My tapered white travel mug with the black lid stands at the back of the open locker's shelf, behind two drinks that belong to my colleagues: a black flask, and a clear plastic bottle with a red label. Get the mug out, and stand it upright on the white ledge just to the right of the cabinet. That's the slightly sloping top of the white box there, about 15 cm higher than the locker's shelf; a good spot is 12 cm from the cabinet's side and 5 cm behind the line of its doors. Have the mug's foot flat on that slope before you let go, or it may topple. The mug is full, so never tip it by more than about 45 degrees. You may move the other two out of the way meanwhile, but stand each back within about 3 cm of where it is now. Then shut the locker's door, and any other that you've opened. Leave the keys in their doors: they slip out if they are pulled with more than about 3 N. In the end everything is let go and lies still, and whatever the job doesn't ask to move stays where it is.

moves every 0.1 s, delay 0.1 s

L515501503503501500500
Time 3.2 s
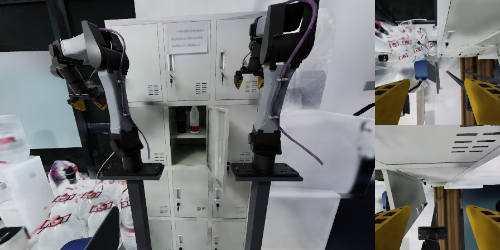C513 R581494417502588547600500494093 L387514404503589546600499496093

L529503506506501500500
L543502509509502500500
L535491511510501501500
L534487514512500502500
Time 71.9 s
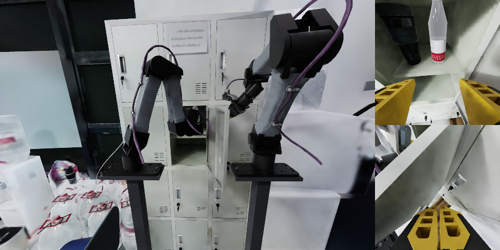C513 R555530410453577544569500573000 L510550436511521597599502488074

L501493500
L501496500
hold
hold
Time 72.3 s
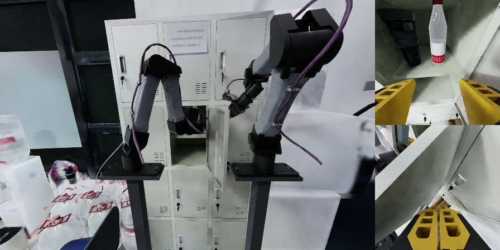C513 R555530410453577544569500573000 L510548436511520597599500488074

hold
hold
hold
L488491497498505501500
L476484494497509501500
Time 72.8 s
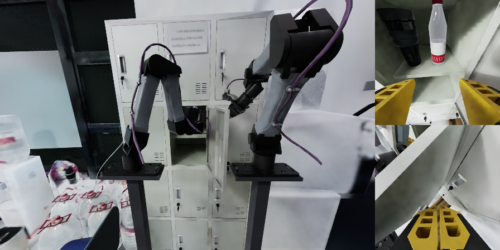C513 R555530410453577544569500573000 L510548436511520597599501488074

L472480493496512501500
L473481495495515502500
L476488493493519505500
L480496490491520507500
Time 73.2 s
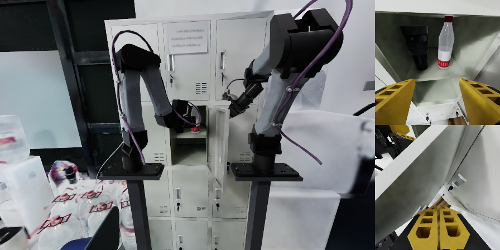C513 R555530410453577544569500573000 L498537435517520597599497483074

L480497489490520508500
L481499487489521509500
L482502486488520509500
R493499499 L482503485487518508500
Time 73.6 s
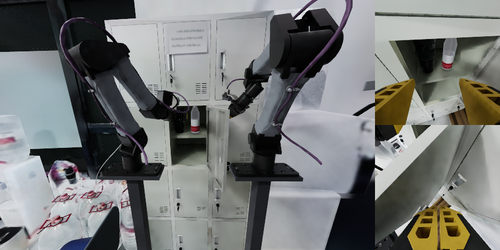C513 R555530410453577544569500573000 L487529433526522594596497474074

R485499497 L483502485486517508500
R482499497 L484496488488515506500
R479498496502504500500 L482486489489513504500
R478497497504507500500 L481483488489511504500
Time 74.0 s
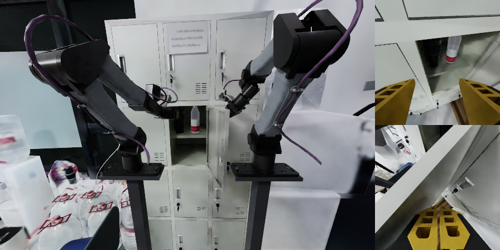C513 R549530408450576541565502576000 L476527430531533589595499468074

R479497498504509500500 L482484489490509504500
R476496500504510501500 L481482488490507503500
R476495505505513502500 L479483488489505503500
R477495506505513502500 L479482489491504503500
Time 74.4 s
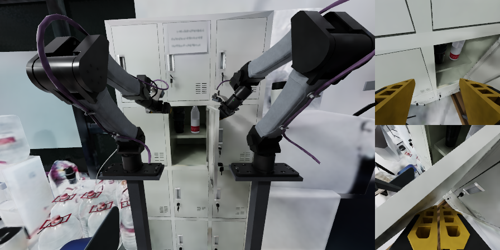C513 R539531405449575543566502575000 L466520428529542586595499469074

R477493511506514503500 L478480489491503502500
R476491516508516504500 L476480489491503502500
R478490518509515504500 L477480491492503502500
R474489523510516504500 L490488494494505501500
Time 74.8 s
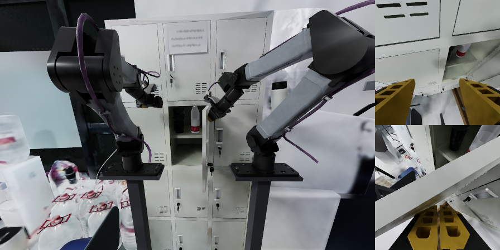C513 R527532404449573546569502573000 L453511425521548585597501476074

R471488529510518505500 L502497496495507500500
R477488528510516505500 L507503498496508499500
R477486534512516507500 L507499501498507499500
R475483538514517508500 L506495503501506499500
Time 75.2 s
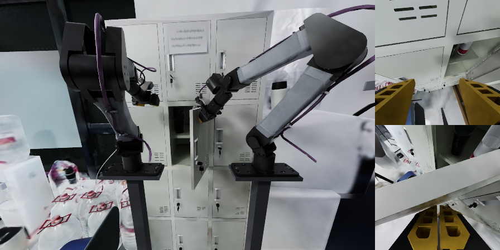C513 R518534406451571550573502569000 L452512424521553582597500475074

R478481534514515507500 L505493504502506499500
R475479538515515509500 L504493503502505499500
R475475544517516510500 L502494502502503499500
R479474541517514510500 L501496501
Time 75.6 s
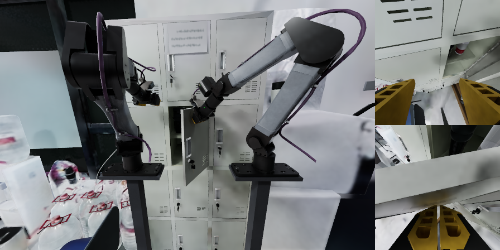C513 R511536412454568557578500563000 L453511424526553581595499470074

R477469546518514511500
R475463551520515513500
R478463547519513512500
R479462550520514512500
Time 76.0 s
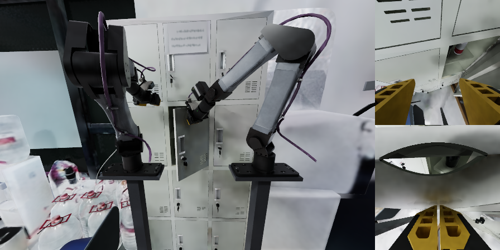C513 R504538420456563564582499558000 L454511424527553580595498469074

R481461554521515512500
R484463548519514511500
R487462550519515511500
R490462551519515511500
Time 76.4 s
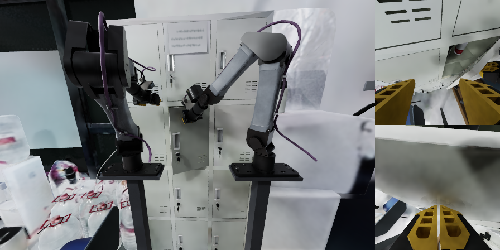C513 R499538430457555572585498552000 L454511425527553581595498469074

R493464553518515511500
R496465550517513510500
R502465546515512509500
R505466544513512508500
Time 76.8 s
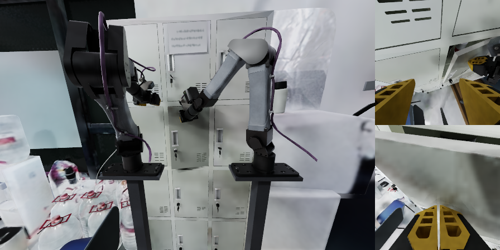C513 R494537440459546579588498547000 L454511425527553581595498469074

R505468536512510507500
R505470527511509505500
R506473520509508504500
R505475518508508504500
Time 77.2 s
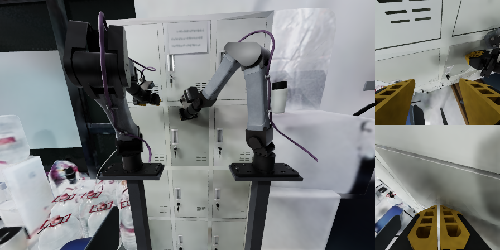C513 R494535445460543581589499545000 L454511425527553581595498469074

R505476518508508504500
R506476518508508504500
R509475502507507503500
R512470488507507503500
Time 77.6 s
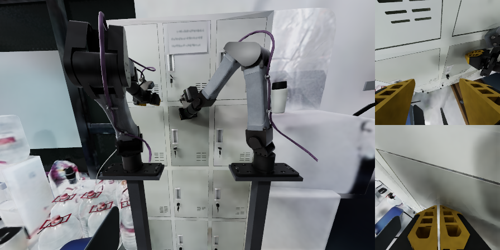C513 R494534445460542582590499544000 L454511425527553581595498469074

R514467478507507503500
R515468470506505503500
R511480467503503502500
R507497473
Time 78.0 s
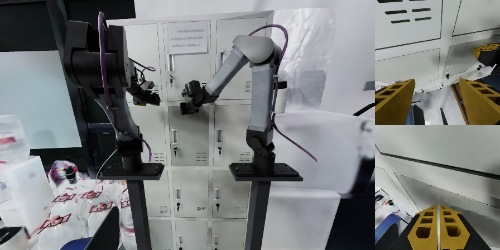C513 R497523442464533587592498539000 L454511425527553581595498469074

R508506476497501498500
R509509477496501497500
R509507475496500498500
R508506476496500498500
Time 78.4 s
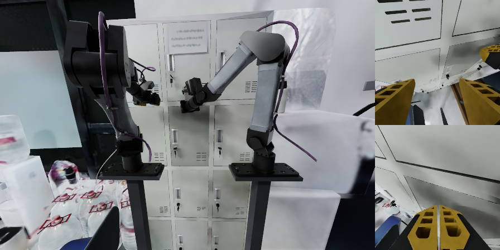C513 R498520438465531588593499538000 L454511425527553581595498469074

R507508477495499497500
R507511478495499497500
R507513477494499496500
R508513477495500496500
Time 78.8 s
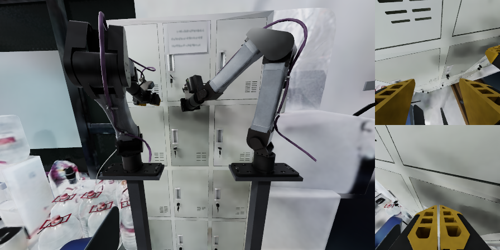C513 R498518435464530588593500538000 L453511425527553581595499469074

R507513480495500496500
R507514484495500496500
R507515487495500496500
R506515487495499497500
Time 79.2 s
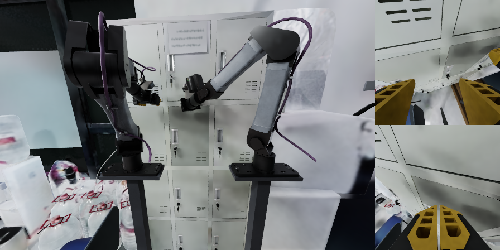C513 R499518433465530588593499537000 L453511425527553581595499469074

R506514487495499497500
R506514487495499497500
R504511489496499497500
R502507493497499498500
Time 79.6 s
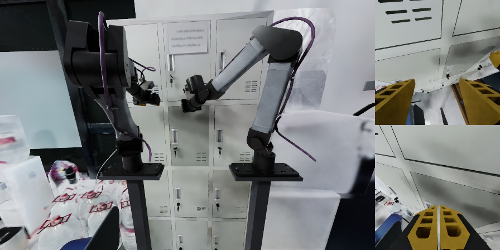C513 R500520431465533588593499537000 L453511425527553581595499469074

R501505496
R501503498
hold
hold
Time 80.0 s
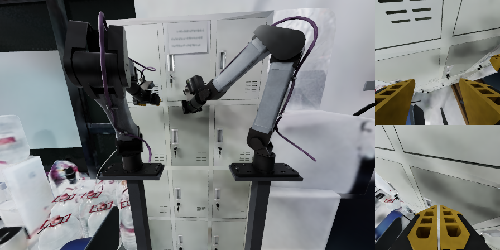C513 R500522430465536587593498538000 L453511425527553581595499469074

R499498500
R499498500
R499498500
R500498501
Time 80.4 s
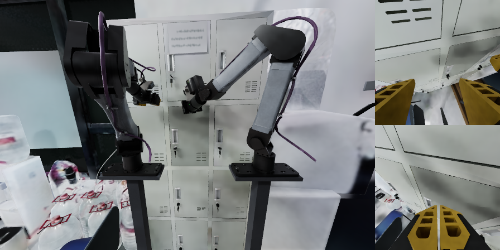C513 R500522430465536587592498538000 L453511425527553581595499469074

hold
hold
hold
hold
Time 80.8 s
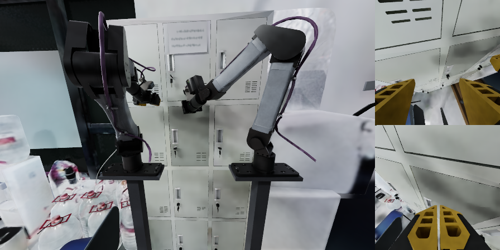C513 R500521430465536587592498538000 L453511425527553581595499469074

hold
hold
hold
hold
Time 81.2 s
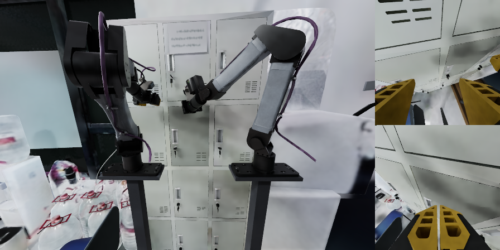C513 R500521430465536587592498538000 L453511425527553581595499469074

done
